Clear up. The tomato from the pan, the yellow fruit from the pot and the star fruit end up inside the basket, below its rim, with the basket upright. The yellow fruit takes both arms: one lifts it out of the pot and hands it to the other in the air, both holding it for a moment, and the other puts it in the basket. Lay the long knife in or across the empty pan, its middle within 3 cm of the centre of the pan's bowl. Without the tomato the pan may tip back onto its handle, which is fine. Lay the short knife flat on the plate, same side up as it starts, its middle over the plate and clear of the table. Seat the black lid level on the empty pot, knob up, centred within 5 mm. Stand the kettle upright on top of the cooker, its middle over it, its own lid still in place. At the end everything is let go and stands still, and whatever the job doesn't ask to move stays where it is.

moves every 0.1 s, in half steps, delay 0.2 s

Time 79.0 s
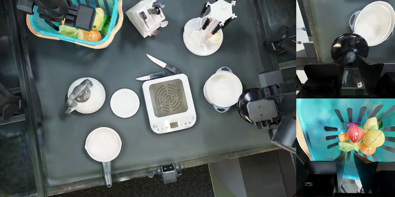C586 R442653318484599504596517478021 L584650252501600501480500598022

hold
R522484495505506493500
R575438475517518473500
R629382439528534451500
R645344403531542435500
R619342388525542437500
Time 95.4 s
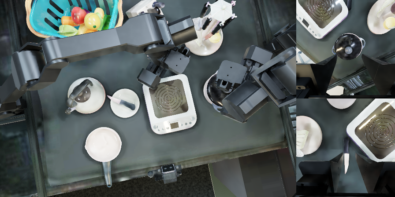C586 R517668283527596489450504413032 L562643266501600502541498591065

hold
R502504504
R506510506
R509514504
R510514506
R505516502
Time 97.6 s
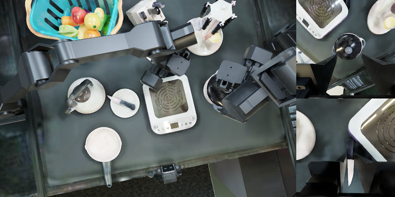C586 R519677283527595488450504414015 L562643266501600502541498591065

R499504498500502500486
R496496509
R496492518
R498494517
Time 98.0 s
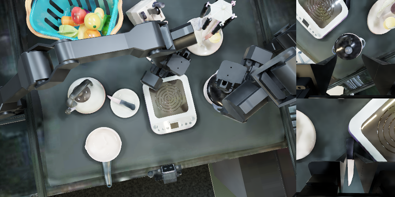C586 R519677284528595489450504413015 L562643266501600502541498591065

R497486506
R496478500
R494472501
R494470501
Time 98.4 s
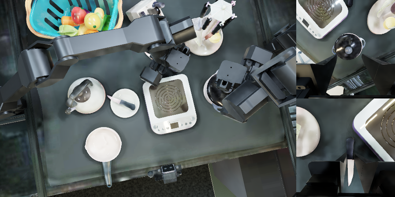C586 R518675286527596489450504413015 L562643266501600502541498591065

R494470501
R494472501
R494472501
R494474501
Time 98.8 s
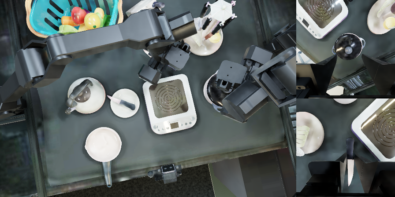C586 R517670287527596489450504413015 L562643266501600502541498591065

R496482502
R500492500
hold
hold
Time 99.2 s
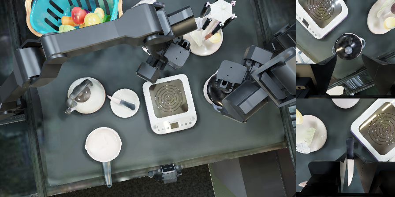C586 R517665287528596489450504413015 L562643266501600502541498591065

hold
R499498489500498500490
R496494468499496503490
R492494431498494505490
R485488401498492505490
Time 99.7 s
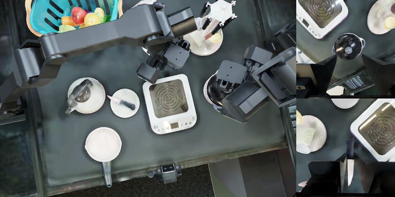C586 R516665286527596489451504413015 L562643266501600502541498591065

R473486378499488507490
R458486364499486507490
R442488356501486506490
R427492357502486504490
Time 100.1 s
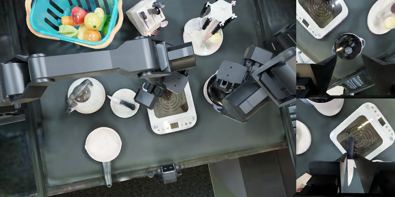C586 R512662265524597490456502410015 L562643266501600502541498591065

R411496366502484504490
R402500378502484504490
R398502396501484502490
R399508414500484500490
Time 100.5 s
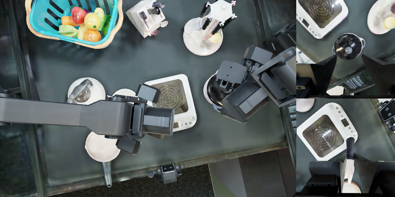C586 R497660237522597495465503406015 L562643266501600502541498591065

R407510434501486497490
R421510452501488497490
R440508469500492500490
R464506483
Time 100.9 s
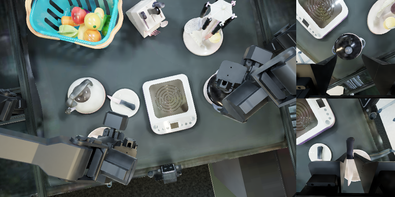C586 R478661222523597498475504403015 L562643266501600502541498591065

R485502494
hold
hold
hold
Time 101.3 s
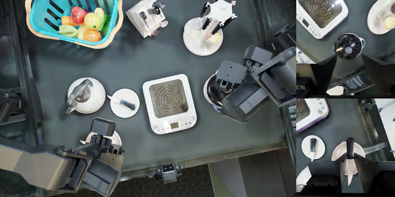C586 R472662219523597499477504403014 L562643266501600502541498591065

hold
R502506504
R504512503499498498490
R503516505
R503518505
R502518504
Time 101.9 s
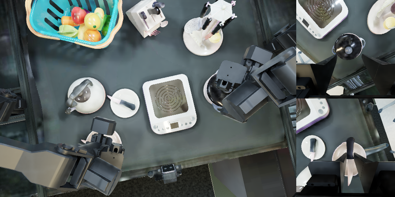C586 R472663219524597499478504403014 L562643266501600502541498591065

R501518502
R498514501
R500510500
R500508500
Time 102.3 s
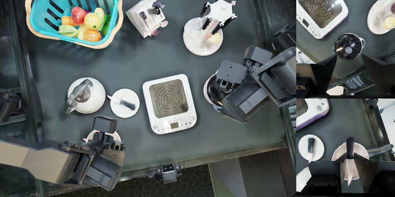C586 R473666220524597499479504402014 L562643266501600502541498591065

R498508501
R500504500
hold
R500500500500498500518
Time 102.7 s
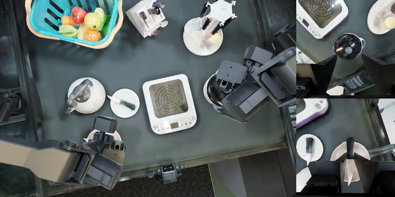C586 R473668220524597499479504402014 L562643266501600502541498591065

R500502500500498500518
R500502500500500500517
hold
hold
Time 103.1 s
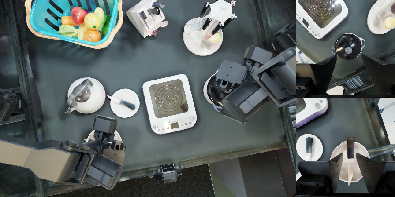C586 R473668220524597499479504402033 L562643266501600502541498591065

hold
R497490499
R497480499
R497474499
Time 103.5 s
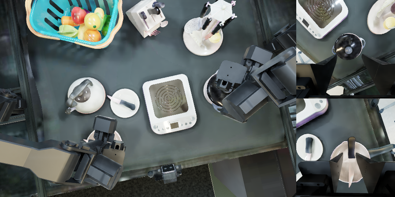C586 R473668220524597499479504402033 L562643266501600502541498591065

R497474499
R497474499498486496508
R497472499497470490508
R498472501498462488500
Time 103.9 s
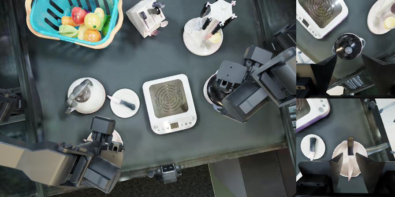C586 R472663220524597499480504402034 L562643266501600502541498591065

R497472499498464488500
R498472501496464488500
R498472501496464488500
R498482501499478494500
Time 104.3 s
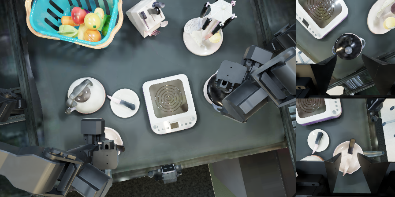C586 R473658220532595505504504400041 L562643266501600502541498591065

R500492500499494498500
R500498500
hold
hold
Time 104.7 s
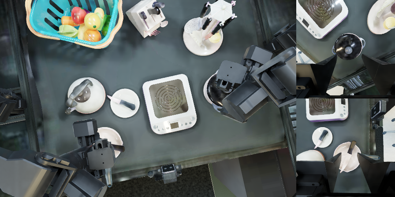C586 R473654221534593509517503402041 L562643266501600502541498591065

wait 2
R495494521500490500500
R481474574501466497500
R453452632500438496500
R425442664501418493500
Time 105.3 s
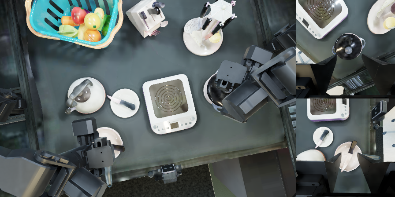C586 R472653224534593510522502402041 L562643266501600502541498591065

R407448660501416493500
R406462628501428493500
R431478578500452496500
R469490531501478497500
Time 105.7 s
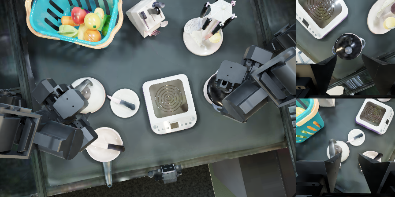C586 R459642256529592528568500427041 L562643266501600502541498591065

R495498507
R501500502
hold
hold
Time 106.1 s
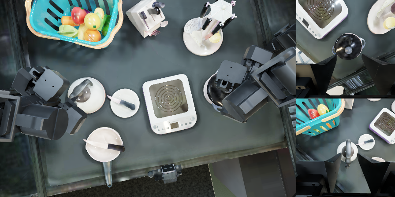C586 R453640263526591532579499438041 L562643266501600502541498591065

hold
R500506500
R501512502
R501514502
R502512504
R502518504
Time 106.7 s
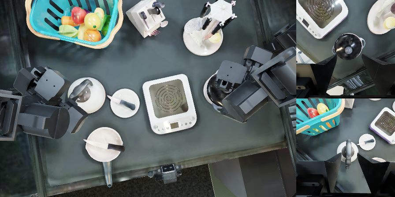C586 R453642263526591533579500438041 L562643266501600502541498591065

R505522504
R504526503
R504524503
R503516501
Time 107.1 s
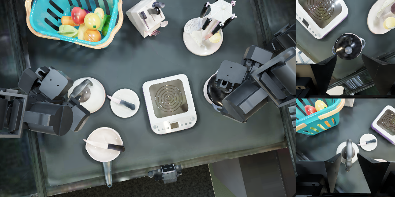C586 R453645264526591533579500438041 L562643266501600502541498591065

R504514503
R502516504
R502516504
R503512501
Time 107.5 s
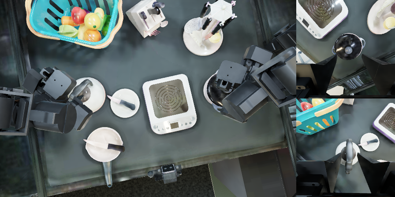C586 R454649265526591533579499438041 L562643266501600502541498591065

R503510501
R500508500
hold
R500500500500500500460
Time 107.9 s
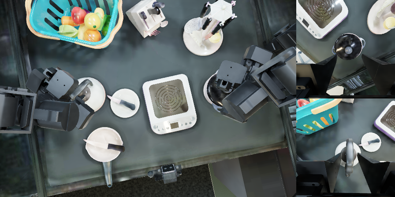C586 R454651265526591533579499438041 L562643266501600502541498591065

R500500500500498500460
R500500500500500500475
R500500500500500500485
R501500502500500500485
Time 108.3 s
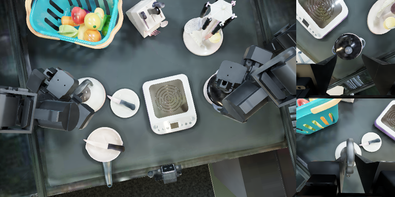C586 R454651265526591533579500439016 L562643266501600502541498591065

R500500500500500500485
R500492500
R500484500
R502478499
R502478499
